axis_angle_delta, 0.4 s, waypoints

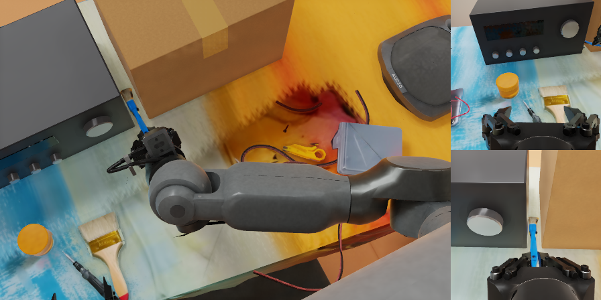R 511 1 64, 65 3 -76, 4 -100 0, 14. L 283 225 99, 79 -10 -61, -14 -99 -2, 89. Camera 125 16 1120, 26 -13 -96, -45 -90 0

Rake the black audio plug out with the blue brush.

right position: -4.3 -0.2 0.4; rotation: -0.11 0.99 0.10 3.0; gripper: 0.0
